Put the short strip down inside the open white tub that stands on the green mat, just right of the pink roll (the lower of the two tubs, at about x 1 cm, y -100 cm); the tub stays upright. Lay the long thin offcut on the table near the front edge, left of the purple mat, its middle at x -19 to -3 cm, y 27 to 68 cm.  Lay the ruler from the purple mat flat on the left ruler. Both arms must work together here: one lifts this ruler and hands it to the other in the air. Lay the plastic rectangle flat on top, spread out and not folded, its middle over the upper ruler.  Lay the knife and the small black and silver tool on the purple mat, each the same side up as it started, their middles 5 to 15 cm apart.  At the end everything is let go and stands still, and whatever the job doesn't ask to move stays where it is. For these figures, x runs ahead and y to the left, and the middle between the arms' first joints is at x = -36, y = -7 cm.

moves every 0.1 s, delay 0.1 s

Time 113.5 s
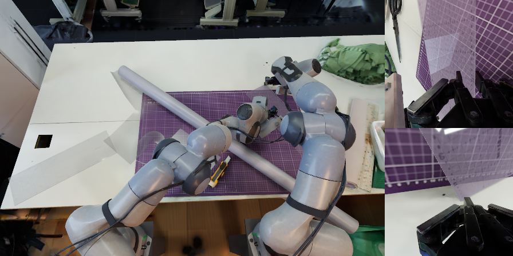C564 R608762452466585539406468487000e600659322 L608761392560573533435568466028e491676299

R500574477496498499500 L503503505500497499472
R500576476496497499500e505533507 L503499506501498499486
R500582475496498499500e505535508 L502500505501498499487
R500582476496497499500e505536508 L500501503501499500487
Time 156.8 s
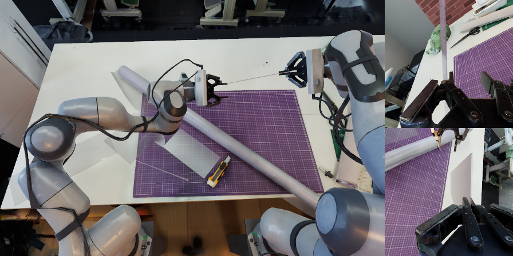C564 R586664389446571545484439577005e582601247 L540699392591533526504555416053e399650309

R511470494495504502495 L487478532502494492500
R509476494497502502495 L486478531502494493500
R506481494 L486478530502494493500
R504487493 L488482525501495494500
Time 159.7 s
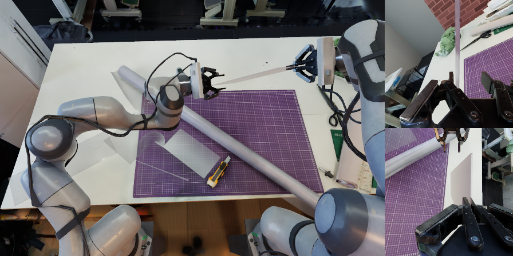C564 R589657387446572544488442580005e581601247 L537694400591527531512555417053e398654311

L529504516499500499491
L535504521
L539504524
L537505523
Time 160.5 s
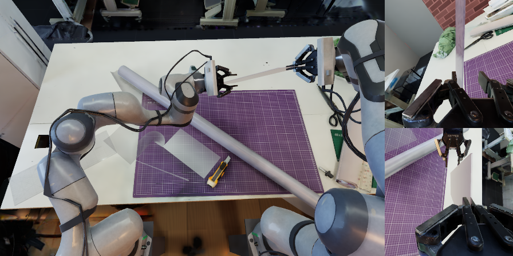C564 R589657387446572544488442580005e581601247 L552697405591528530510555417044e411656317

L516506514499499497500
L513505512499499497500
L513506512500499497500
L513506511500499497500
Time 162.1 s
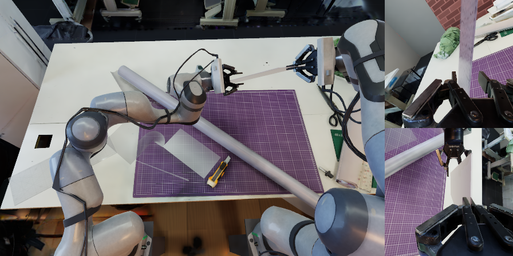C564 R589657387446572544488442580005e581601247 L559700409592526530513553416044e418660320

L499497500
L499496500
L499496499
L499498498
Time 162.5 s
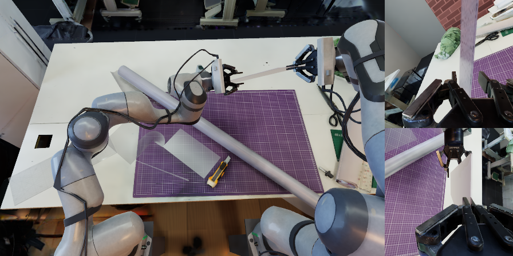C564 R589657387446572544488442580005e581601247 L559699410592525531513554417044e419661320

L499499498
L498500498
L498501498
L498501498
L498501498
L498501498
L498501498
L498501498
L499501498
L499500497
L499500498
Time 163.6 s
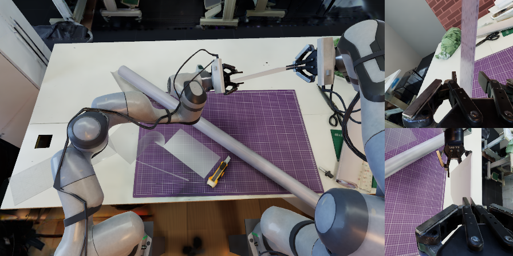C564 R589657387446572544488442580005e581601247 L559699410592525531513554417044e418661320

hold
hold
hold
hold
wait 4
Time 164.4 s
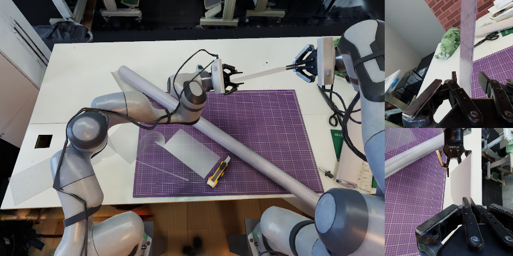C564 R589657387446572544488441580005e581601247 L559699409592526531512555417044e418661320

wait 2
L500501500499500500460
L500501500499500500460
L500501500499500500460
L500501500499500500473
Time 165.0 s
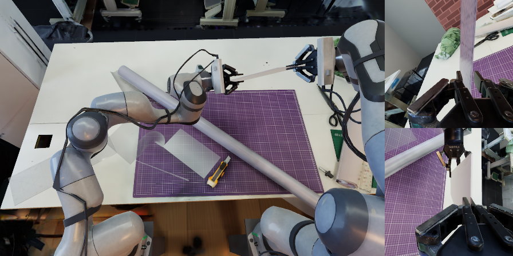C564 R589657387446572544488441580005e581601247 L559699409592526531512555417012e418661320

L500501500499500500489
hold
hold
hold
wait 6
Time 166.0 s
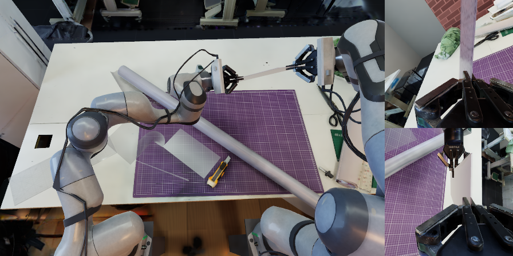C564 R589657387446572544488442580005e581601247 L559699409592526531513554417004e418661320

hold
hold
R500499500500500500539
R500499500500500500539
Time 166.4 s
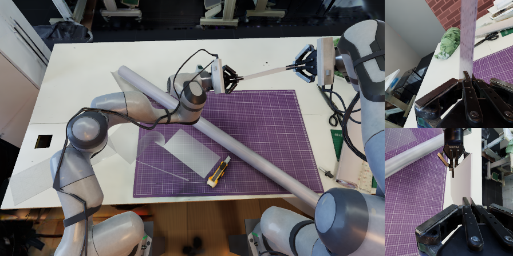C564 R589657387446572544488442580005e581601247 L559699409592526531513554417004e418661320

R500499500500500500539
R500501499499500500527 L501497500
R500502499499500500514 L502493500
R500502498 L503492500
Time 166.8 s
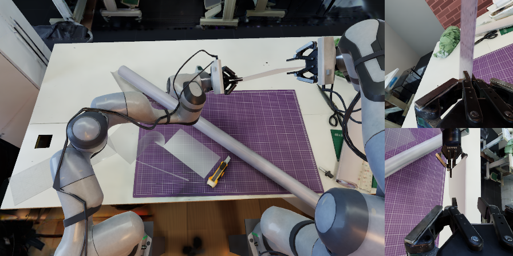C564 R589656388446571545488441580044e581601247 L558701409591527530512554416004e418661320

R500502498 L503493500
R500502498 L502495500
R500502498 L501498500
R500502498
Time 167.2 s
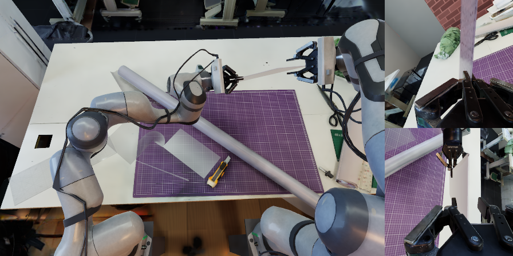C564 R589656388446571545488441580044e581601247 L559699409592526530512554417004e418660320

R500502498
R500502498
R507493493
R514484487
R522476483
R527470480
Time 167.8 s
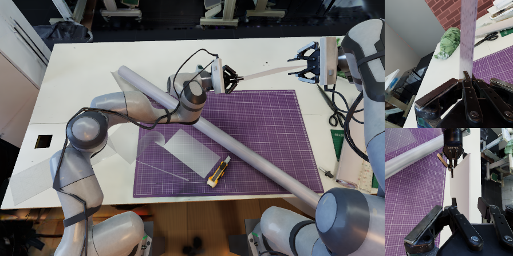C564 R591654386444570544489441580044e581601246 L559699409592526530512554417004e418660320

R533472481
R536477483
R539484486 L496499500503502505496
R540490489 L492498499506504510496
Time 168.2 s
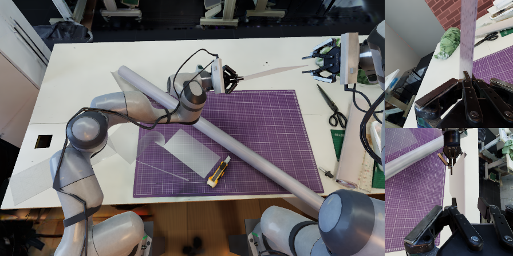C564 R601647381444570545490441580044e582601244 L559699409592526530512554417004e418659319

R536495492499498497500 L489496498509507515496
R533499495499498497500 L486495497511509519496
R529503497500492493500 L482493496512509521496
R528505498501487489500 L479492497512509522496
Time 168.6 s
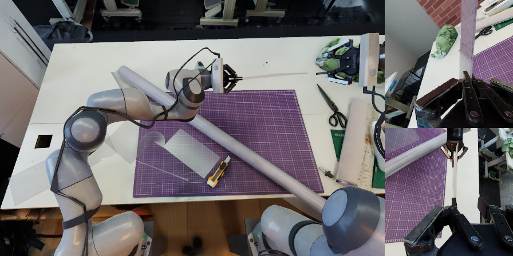C564 R609645377445571545488441580044e584601245 L556698408590535526500561421004e419651316

R527506497501483486500 L476493496512508522496
R527507497501482485500 L474495495511508522496
R527508496501481485500 L472498495510508522496
R526510495501481485500 L471500495510508522496
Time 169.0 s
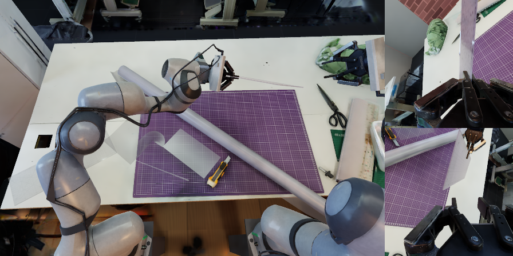C564 R615647375448577537468442575044e586601248 L551695407585547523481568429004e422638310

R525512493501481485500 L469501495509508522496
R524513492502481485500 L467502495509507521496
R521512492502481485495 L458502494509508521496
R519511493502481485495 L448503492508509521496
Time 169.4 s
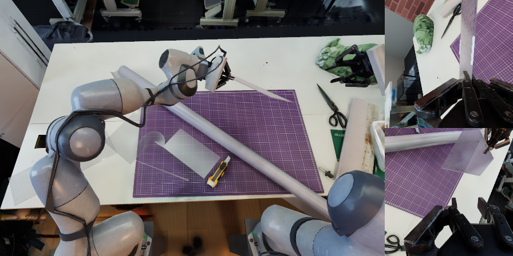C564 R621652372453583530447447566044e588601251 L545694405578559521464570438004e423630304

R518510493501481485494 L432504490508510522496
R517510494501481485500 L420504488508511522496
R515510495501480484500 L413504486509512522496
R514510496501480484500 L411504484509512522496e490465453
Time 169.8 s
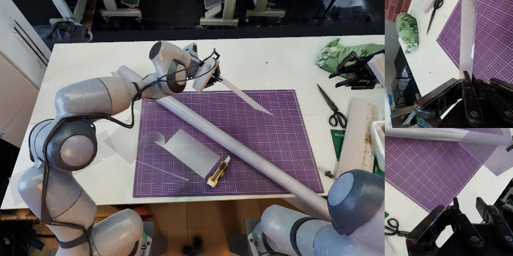C564 R625655368461589524429454553037e588601251 L527694402569570517446566448004e420622296

R513510497502480484500 L411504483509512522496e496466452
R513510497502480484500 L412504483508512523496
R514511497503481484500 L413502483508511522496
R514511497503481484500 L412501484508511522496
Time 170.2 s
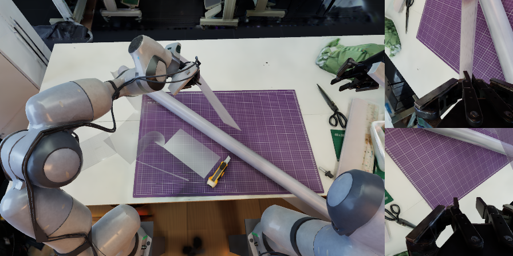C564 R629658366469593518414464537037e587601251 L503696397557581514428558461004e416615284

R513512495503481484500 L411502485507513518496
R512513493503481484500 L410503486505515514496
R510513492503481484495 L411503488503518509496
R509512490504481483495 L412502490502520505496e485498485
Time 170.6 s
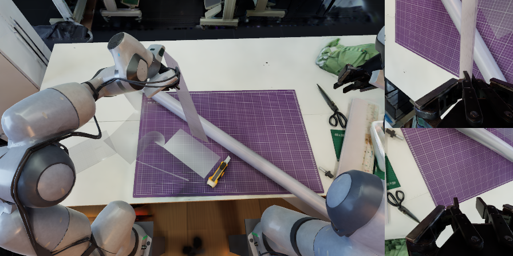C564 R633661365479596516405476520037e587601251 L479697392547587511416548476004e414610275

R509511489504481483494 L414500492501521502496e479503492
R508511488504481483500 L415498494501521501496
R508511487504480483500 L416495496501522500496
R508511487503480484500 L415494498501522499496
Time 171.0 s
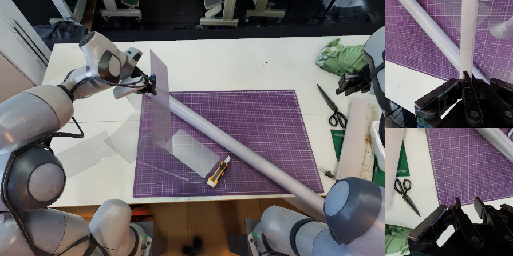C564 R637665363490598516401490501031e585601248 L455699388546589502411546495004e408610272

R505508490503486488500 L414497497500523499496
R501504493502491492500 L413500495500523498496
R500501496502495494500 L414504492500523498496e461524511
R500500498501497495500 L414506488500522498496e465524510
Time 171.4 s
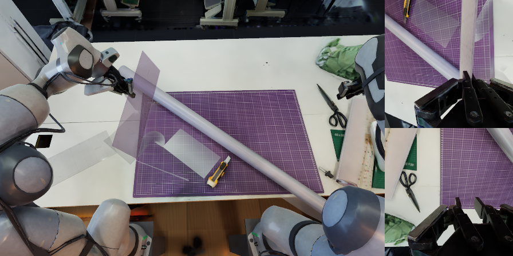C564 R638667361495599516401497490031e583601245 L431700384546589491413547517004e400614273

R500499499501498496500 L415509483499520498496
R500499499501498496500 L417510479498519498496
R499499498501498497500 L419512474497518497496
R499499498 L419515470496517496496
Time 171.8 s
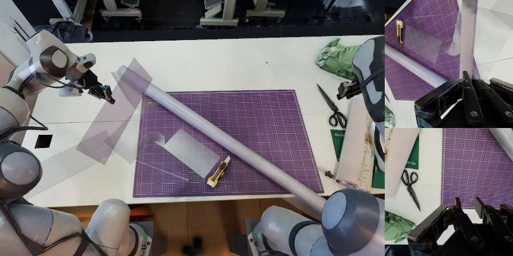C564 R638667361498599517401500489031e583601244 L409703377546587481420549533004e392619274

R500500498 L420518465496516496496
L421521462496516496496e474522503
L423522460495516496496e477521503
R502501500 L423522458495516497496
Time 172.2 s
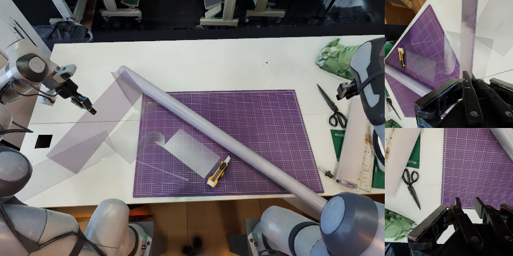C564 R637667360499598518401501488031e582601242 L389710366547584471429555545004e384625273

R502500500 L424521457495517498496
R502500500 L425520457495517498496
L425520456495517497496
L424521456495516496496
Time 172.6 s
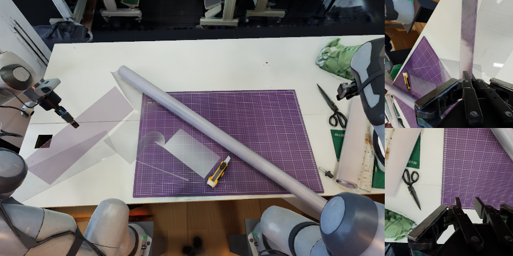C564 R638667360499598518401501488031e582601242 L370716353543581460440559555004e379630273

L423522455494516496496
L423522454494516496496e481529509
L433522460494515497496e484528512
L443521467493514497496
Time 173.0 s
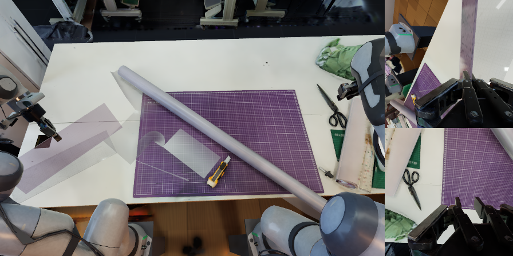C564 R638667360499598518401501488031e582601242 L350723340541578452453563562004e373636274

L458525476492511498496
L469529484491508499496
L478534490490506499496
L482536492489506499496
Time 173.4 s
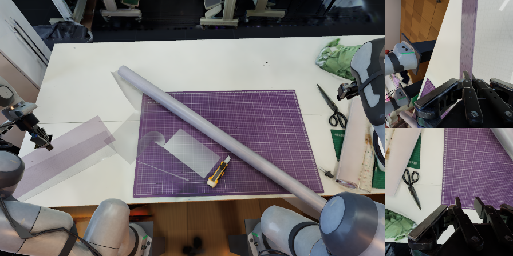C564 R638667360499598518401501488031e582601242 L343732335540574446461567563004e370643276

L484525493491504500496
L485513494493503501496
L484502493494502502496
L482495490495502503496
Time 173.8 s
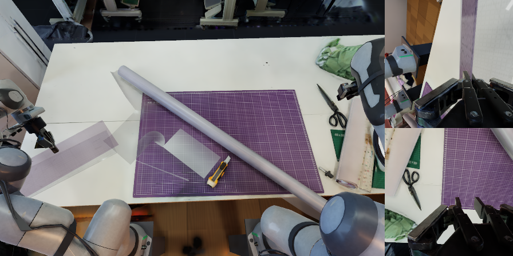C564 R638667360499598518401501488031e582601242 L343740336541571442465571562004e369650280

L481493489495502503496
L482494489495502503496
L487497492496501503496
L492500496497501502496
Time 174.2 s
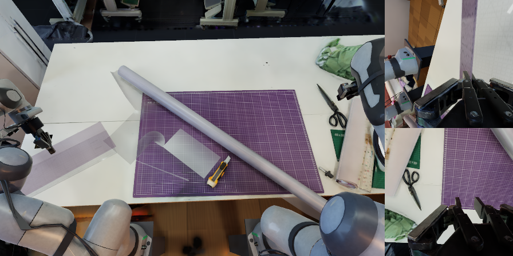C564 R638667360499598518401501488031e582601242 L339738334539570439464572560004e369650281

L498502499
L500503500
L501502501
hold
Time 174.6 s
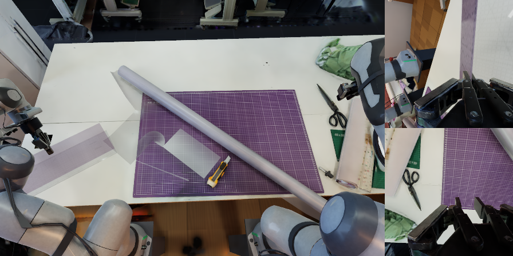C564 R638667360499598517401501488031e582601242 L339738334537569438464573559004e369651282

hold
L499499499
hold
hold
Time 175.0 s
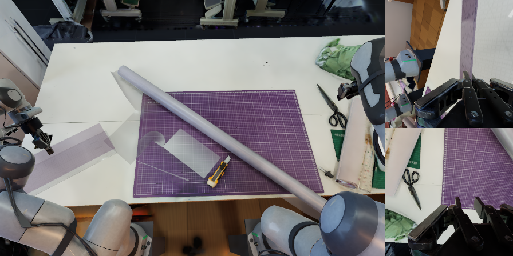C564 R638667360499598518401501488031e582601243 L339739334537569438464573559004e369652282

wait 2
L500505499
L500510500
L500516501
L500520503
L498522507
L497521510
L495520513
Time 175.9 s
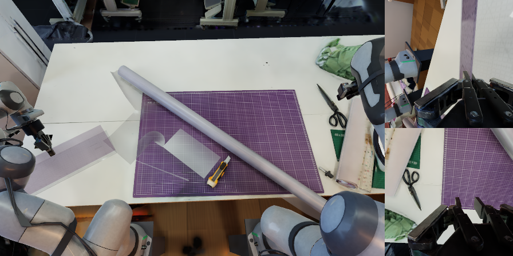C564 R638667360499598517401501488031e582601243 L339743333538568437465573558004e368655283

L494518515
L493518516
L493520516
L493524516
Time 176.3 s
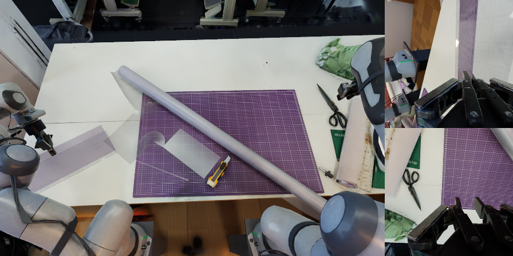C564 R638667360499598517401501488031e582601243 L338745335538567436465574557004e368658286

L492527517503500501496
L492531517504499501514
L491534518504499502500
L491538518505499502505
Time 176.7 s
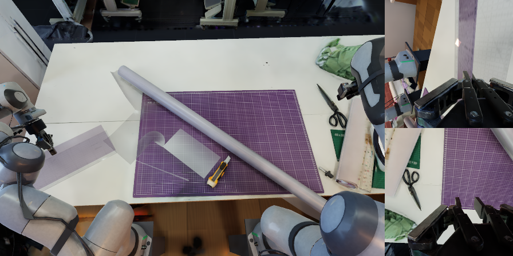C564 R638667360499598517401501488031e582601243 L336748337538567436465574557015e369663289

L494536515503499501495
L496529512
L495525512503500501504
L495524512504500502500
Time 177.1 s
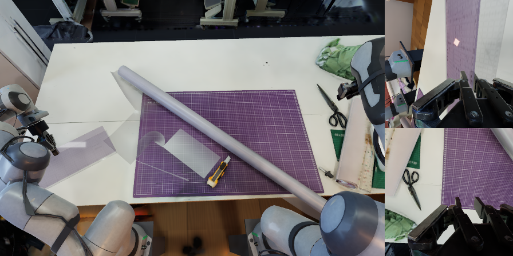C564 R638667360498598517401501488031e582601243 L336753338539566436465575556013e369668291

L495523512504500502500
L497521510503500502505
L498514506
L499510505502501501510
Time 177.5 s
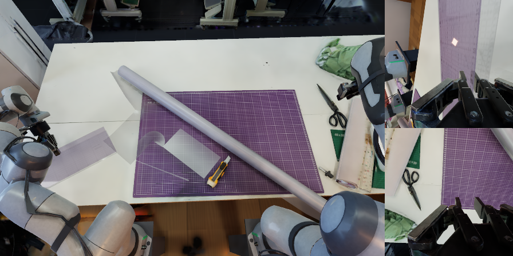C564 R638667360498598517401500488031e582601243 L335757339539567437465574557020e369670292

L499507505502501501506
L499505503502501501512
L500505502501501501507
L498504505503501502507
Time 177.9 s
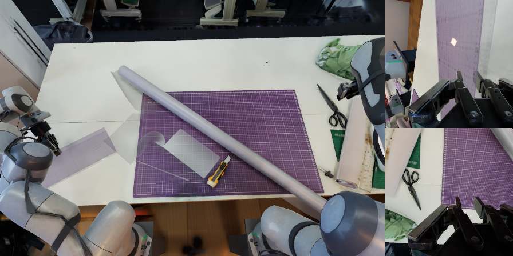C564 R638667360498598517401500488031e582601243 L335758340538568438464573558032e369670292

L497504507504501503500
L496503509506501504500
L495501509506501504500
L496499509506501504500
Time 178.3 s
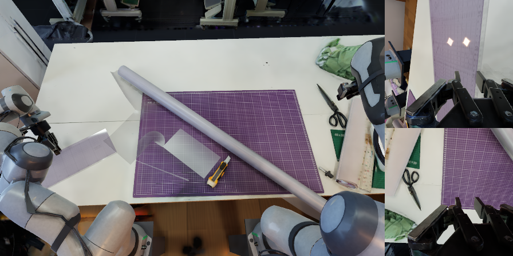C564 R638667360498598517401500488031e582601243 L333759343537572441462569561033e369670292

L496498507506501504500
L499499504505501503500
L501500500503501502500
L503500498
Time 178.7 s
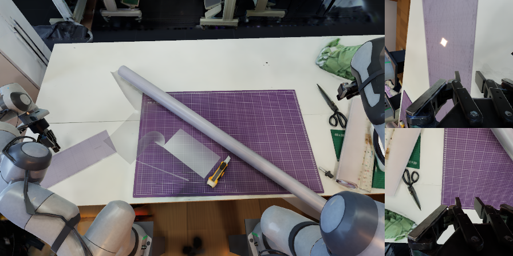C564 R638667360498598517401500488031e582601243 L332758345534576444461566564033e369668291

L503501497
L504502498
L503502498
L504501497
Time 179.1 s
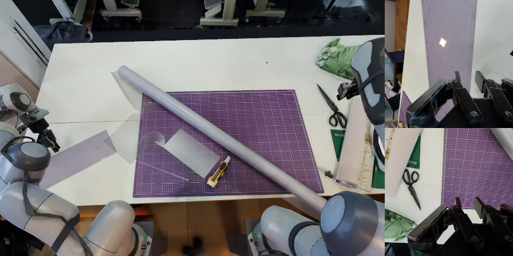C564 R638667360498598517401500488031e582601243 L331758345534576445460564565033e369667291

L505501496
L506501497
L505502499
L504502500
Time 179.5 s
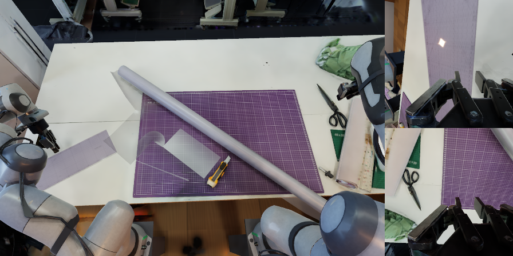C564 R638667360498598517401500488031e582601243 L332758344533576445461564566033e368666289

L502502501
hold
hold
L498500501
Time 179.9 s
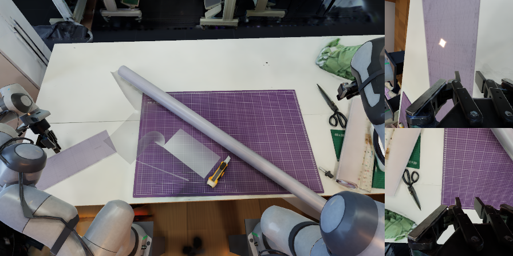C564 R638667360498598517401500488031e582601243 L333759344533576445460565565033e368665289

L498500501
L498500501
L498500501
L498500501
L498500501
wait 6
L504482501
L506462503
L519451504501499500500
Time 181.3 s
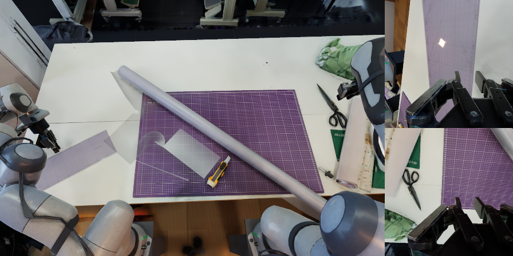C564 R638667360498598517401500488031e582601243 L332757345533576445460564565033e368663289

L530445506502498501500
L554457506505496504500
L575472503507494506500
L591487499509493508500e521415455
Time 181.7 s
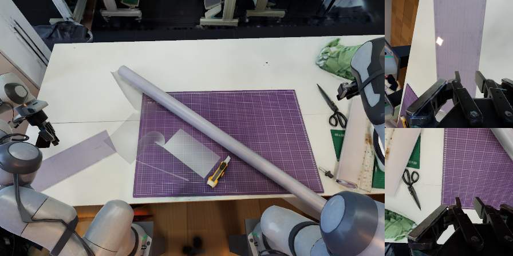C564 R638667360498598517401500488031e582601243 L341744352532581451456559568033e371653285

L601495492509493509500e530415457
L603498486508493510500
L603498483507492511500
L601498483507491511500
